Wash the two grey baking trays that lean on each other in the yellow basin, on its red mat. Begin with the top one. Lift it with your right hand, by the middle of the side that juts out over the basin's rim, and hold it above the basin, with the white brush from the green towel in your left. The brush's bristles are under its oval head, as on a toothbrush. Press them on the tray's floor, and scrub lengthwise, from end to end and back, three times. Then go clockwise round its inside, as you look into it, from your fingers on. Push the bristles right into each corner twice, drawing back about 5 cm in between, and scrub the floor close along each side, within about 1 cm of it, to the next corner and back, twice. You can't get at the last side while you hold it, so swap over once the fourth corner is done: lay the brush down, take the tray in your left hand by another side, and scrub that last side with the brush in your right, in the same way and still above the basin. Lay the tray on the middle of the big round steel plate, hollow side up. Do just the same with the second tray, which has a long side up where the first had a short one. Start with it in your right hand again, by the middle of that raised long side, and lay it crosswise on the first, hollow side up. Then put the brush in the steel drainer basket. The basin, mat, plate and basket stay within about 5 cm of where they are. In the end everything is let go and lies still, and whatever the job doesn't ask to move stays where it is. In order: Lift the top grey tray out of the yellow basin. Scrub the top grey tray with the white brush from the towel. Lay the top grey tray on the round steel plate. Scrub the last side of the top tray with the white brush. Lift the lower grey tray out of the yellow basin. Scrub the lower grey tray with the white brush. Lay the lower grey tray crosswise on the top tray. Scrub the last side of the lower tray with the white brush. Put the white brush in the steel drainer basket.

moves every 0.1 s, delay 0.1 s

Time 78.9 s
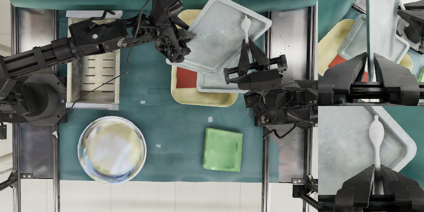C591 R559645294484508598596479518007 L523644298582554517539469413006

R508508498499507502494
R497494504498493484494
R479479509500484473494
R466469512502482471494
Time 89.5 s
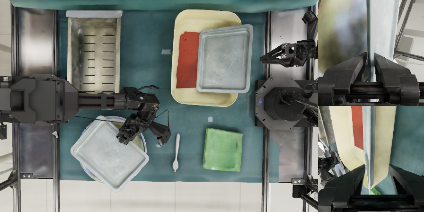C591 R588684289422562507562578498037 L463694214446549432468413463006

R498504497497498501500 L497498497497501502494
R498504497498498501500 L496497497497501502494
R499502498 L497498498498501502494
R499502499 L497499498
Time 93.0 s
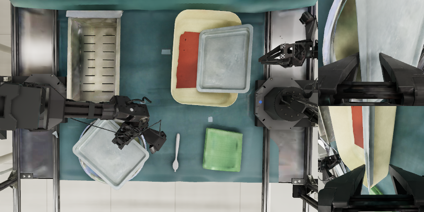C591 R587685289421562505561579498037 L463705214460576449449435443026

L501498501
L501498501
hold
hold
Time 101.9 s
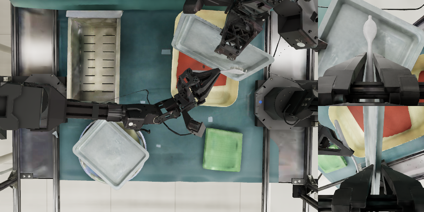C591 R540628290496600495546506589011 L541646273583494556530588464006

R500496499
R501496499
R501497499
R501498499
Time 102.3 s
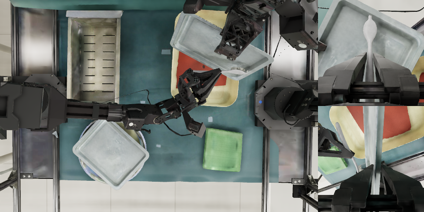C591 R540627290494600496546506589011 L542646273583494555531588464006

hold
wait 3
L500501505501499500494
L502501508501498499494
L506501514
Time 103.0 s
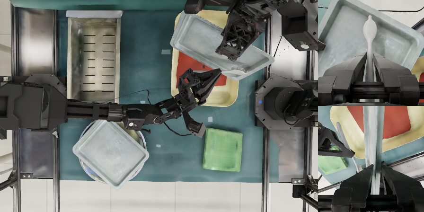C591 R540627290494600497546506589011 L542646273583493555531588465006

L509502520501497500494
L506501519501499501494
L503500516
L492496512499499496494
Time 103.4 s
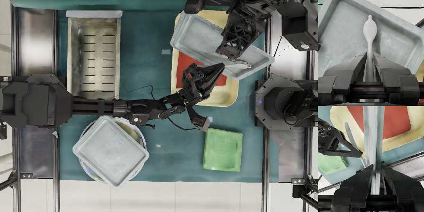C591 R540627290494600497546506589011 L545647277582493556531589466006

L483492511496498491494
L465496519494495486494
L451495527492492483494
L441496532492491480494
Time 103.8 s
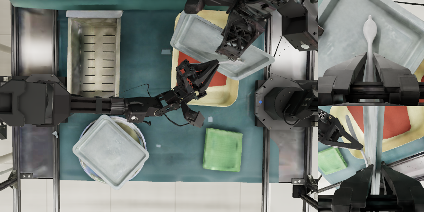C591 R540627290494600497546506589011 L539648280580488559542582461006

L436499532491491479494
L438500532492492481494
L441502530492493483494
L453502523495493487494
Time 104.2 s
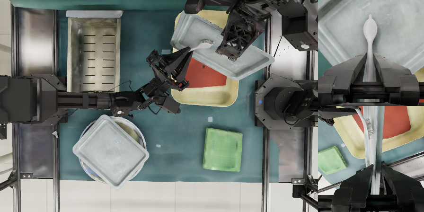C591 R540627290494600497546506589011 L519649290570477568564563456006

L463502518497493491494
L488505505499497500494
L508506495501501508494
L527505485505504515494
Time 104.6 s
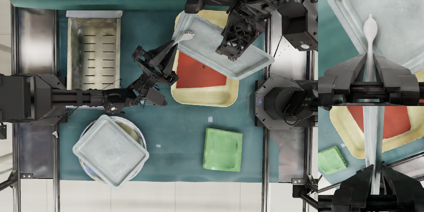C591 R540627290494600497546506589011 L511650294565474572570557457006

L540502479507505519494
L550500474509505521494
L556498471509506522494
L556497473509506521494
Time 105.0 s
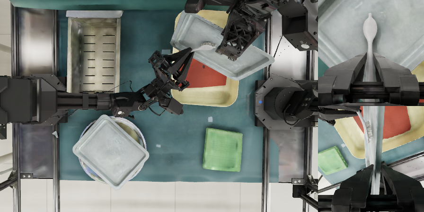C591 R540627290494600497546506589011 L525650287573483566553575460006

L554494476508506519494
L543494482506506514494
L533494488504506510494
L507492499499501501494
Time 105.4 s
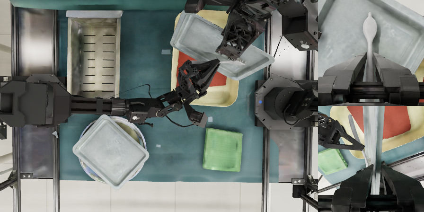C591 R540627290494600497546506589011 L543648279580493559533588466006

L486490507495495493494
L464492517492492485494
L450494523492491481494
L441496528492491479494
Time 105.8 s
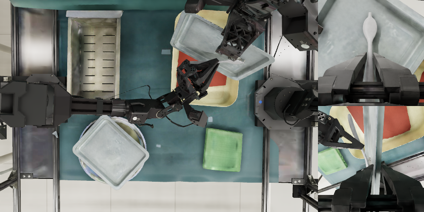C591 R540627290494600497546506589011 L539648281577491563542582461006

L437499532491491479494
L438501531492493481494
L442502528493494484494
L454501521495494488494
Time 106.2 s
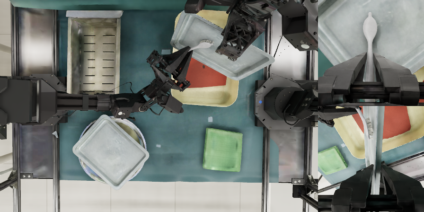C591 R540627290494600497546506589011 L519649290568481571564563456006

L464502517496493491494
L488504504500497500494
L508506494502502508494
L528504484505504515494
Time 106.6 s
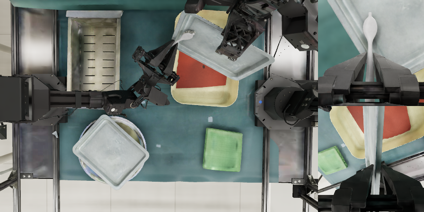C591 R540627290494600497546506589011 L511650294563479575571556457006

L540502478507505519494
L550500473509506521494
L555498471509506522494
L556496473509506521494
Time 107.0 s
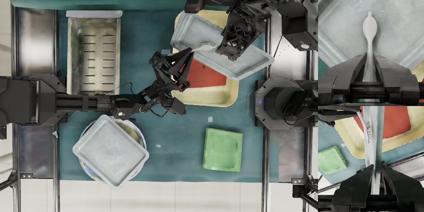C591 R540627290494600497546506589011 L525650287571487570553575460006

L554495475508506519494
L543494482506506514494
L533494488503507509494
L508492499499501500494
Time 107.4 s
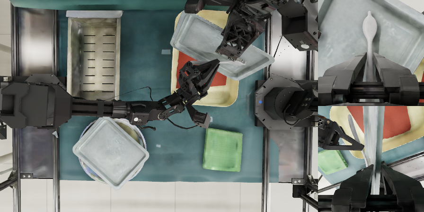C591 R540627290494600497546506589011 L543648279578496563532588465006

L486491507495495493494
L465494517493492486494
L451496523492491482494
L442496528491491480494
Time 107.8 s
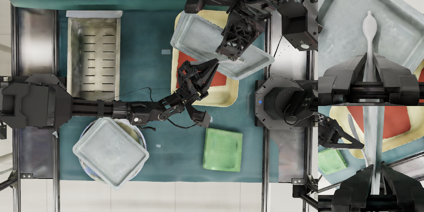C591 R540627290494600497546506589011 L538648281575494566542582461006

L437498531491491480494
L438500530492492481494
L442501528493493483494
L454501522495494487494
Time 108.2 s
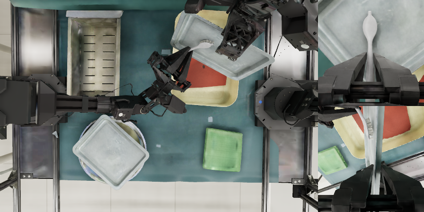C591 R540627290494600497546506589011 L519650290565486574564563456006

L464502517497494491494
L488503504500498500494
L508505494502502508494
L528503485505505515494
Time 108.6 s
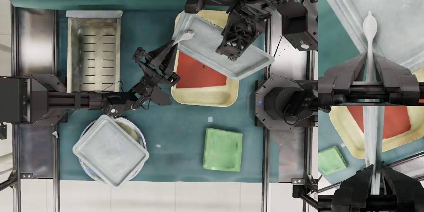C591 R540627290494600497546506589011 L511651294561483578570557457006

L540501479507505519494
L551499473509506521494
L555497471510506522494
L556495473509506520494
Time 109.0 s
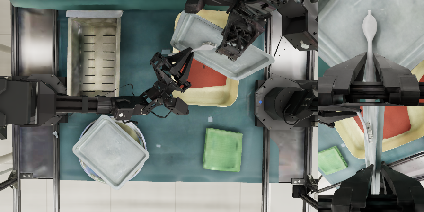C591 R540627290494600497546506589011 L525650287568491572553575460006

L553494476508506518494
L543494482506505513494
L534495487503505510494
L513495487498501501494
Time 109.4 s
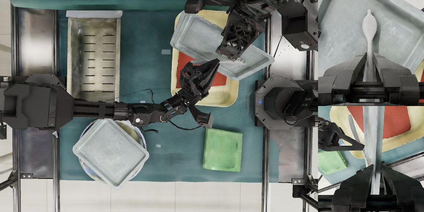C591 R540627290494600497546506589011 L542648280574498567533588466006

L496495485494498494494
L487494490491494485494
L485494495490492479494
L488494503491493479494
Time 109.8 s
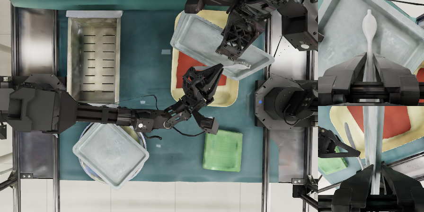C591 R540627290494600497546506589011 L542646276571496570544581460006

L492497507492495481494
L495498505495497489494
L498499502499499495494
L499498501
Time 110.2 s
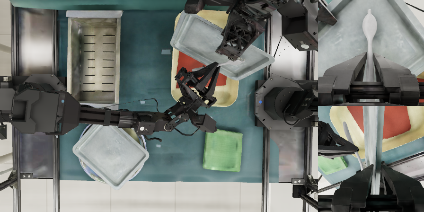C591 R540627290494600497546506589011 L540645278566489575561566456006

hold
hold
hold
hold
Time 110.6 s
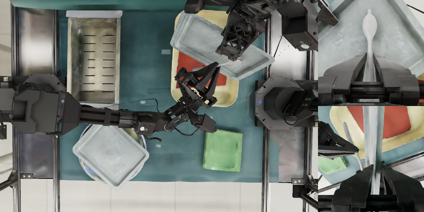C591 R540627290494600497546506589011 L540644277566489574561566456006

L501502506500499502494
L502504511500498503494
L502506515499497503494
L501506515498496502494
L504499507499497501494
L509492499
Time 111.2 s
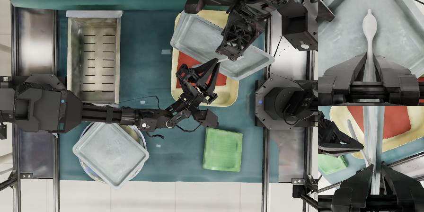C591 R540627290494600497546506589011 L540646281564491576560567457006

L518484498500500501494
L525477498501502501494
L525476500501504500494
L521478502500504500494
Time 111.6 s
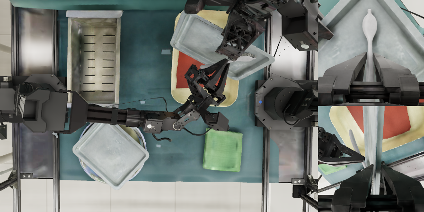C591 R540627290494600497546506589011 L547641279565491575559569458006

L504487504498500498494
L490494505497497496494
L478506507497495497494
L470511509498495498494
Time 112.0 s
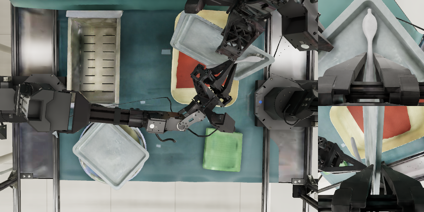C591 R540627290494600497546506589011 L548639279565491575559568456006

L471510509499495498494
L475509507499495499494
L492500504500498500494
L506495501500501501494
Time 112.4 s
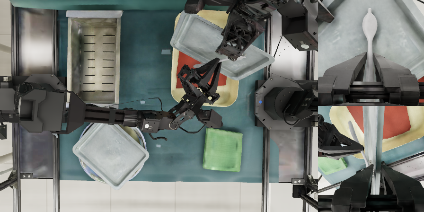C591 R540627290494600497546506589011 L541646281561492579562567459006

L518483499501503502494
L525476499501504502494
L524475498501503499494
L522476496500502495494
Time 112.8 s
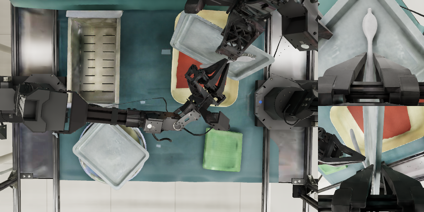C591 R540627290494600497546506589011 L546641279564493576558569457006

L513498494495498490494
L505521491489494487494
L494541494492494498494
L487547497498495509494
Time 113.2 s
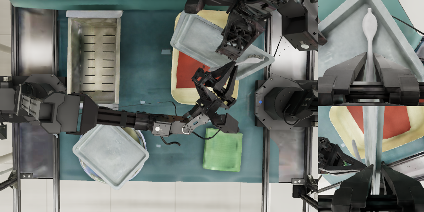C591 R540627290494600497546506589011 L550643277561491579566560455006

L482546497508499524494
L479544497514502534494
L480531502516506537494
L482516508513508533494
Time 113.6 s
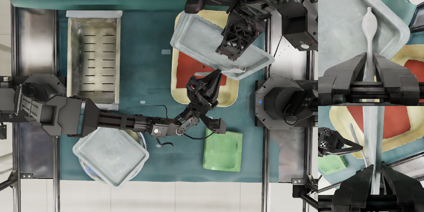C591 R540627290494600497546506589011 L545661275562502579544582464006

L494501503501502507494
L504492497490495483494
L511475503484491468494
L514462510483491464494
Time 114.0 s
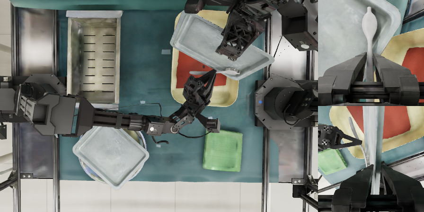C591 R540627290494600497546506589011 L543663275562505578539584463006

L518447509485493466494
L521442506487496470494
L515443509495499482494
L508446512503502493494
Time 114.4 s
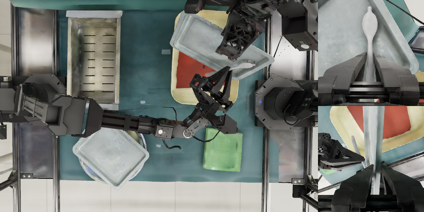C591 R540627290494600497546506589011 L550647276558496582569556454006

L503483504502501498494
L500510495498499496494
L490522495500498505494
L483530499505499516494
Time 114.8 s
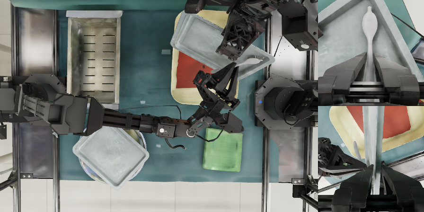C591 R540627290494600497546506589011 L551644277557494582571554455006

L479538498511502529494
L477538497515504536494
L479528502515506537494
L482518507514508534494
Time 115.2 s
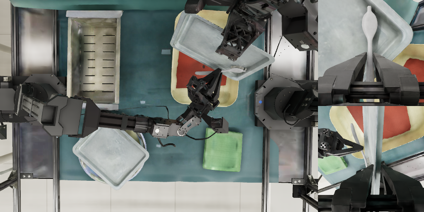C591 R540627290494600497546506589011 L545661275560504580544582464006

L494500502501502507494
L504492497490496482494
L511474501484492468494
L515461508484491464494
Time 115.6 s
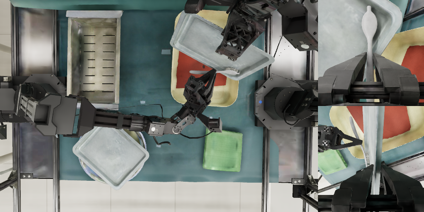C591 R540627290494600497546506589011 L543663276560507579539584463006

L519448508485494467494
L521443505487496470494
L516446507494499482494
L509449510501501492494
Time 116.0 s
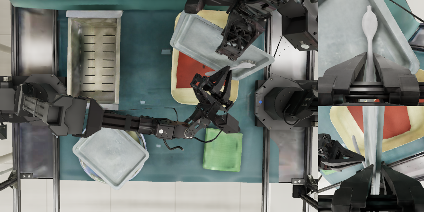C591 R540627290494600497546506589011 L550647276556499583569556454006

L497467502505503503494
L487479493506503509494
L471490494511504524494
L459497499516504535494
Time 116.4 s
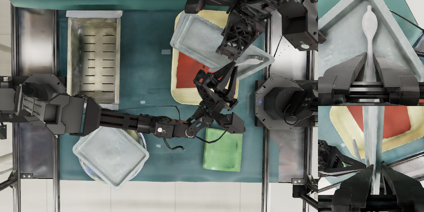C591 R540627290494600497546506589011 L549641277558498582563564457006

L458502504522508547494
L460503510525510553494
L474504510526512554494
L486505512525511552494
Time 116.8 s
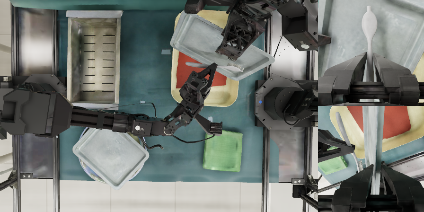C591 R540627290494600497546506589011 L537644277563512577508597479006

L496505509520510543494
L500504506515508535494
L501497503508504518494
L501493502502501505494
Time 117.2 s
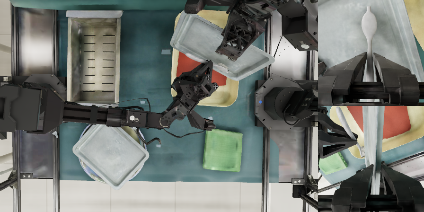C591 R540627290494600497546506589011 L535648280562526574454588507006

L500493501
L500495501
L501494501
L501494501
L501495501
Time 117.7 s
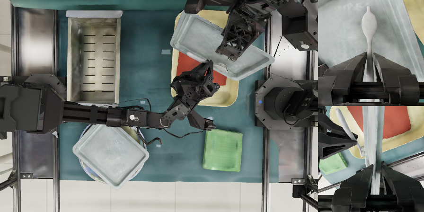C591 R540627290494600497546506589011 L535648280561527574452587508006

L500497501
L500498501
L500498500
L500497501
L499498501
L499498501
L499498500
L500498499
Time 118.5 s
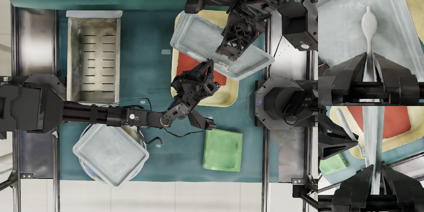C591 R540627290494600497546506589011 L535647280561527574452587508006

L499498500
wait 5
L502506504
L505511509501499501494
L504510512502498501494
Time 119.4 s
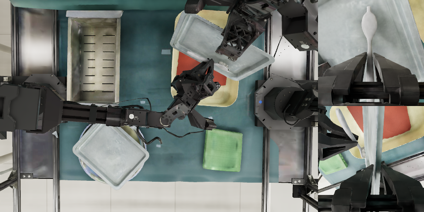C591 R540627290494600497546506589011 L535646281562527574453588508006

L504509512503497501494
L507513502502498501494
L510518493
L516528488
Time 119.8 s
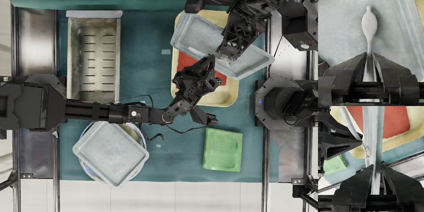C591 R540627290494600497546505589011 L536646283560525576453588509006

L522536485500501502494
L522534487500503502494
L520530490499504501494
L506513500500500501494
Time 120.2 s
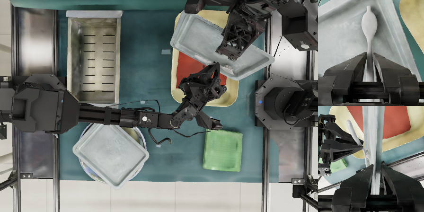C591 R540627290494600497546506589011 L542654279561525575453588509006

L494498506501497501494
L484487513502495501494
L477477517502495500494
L478477517502495500494
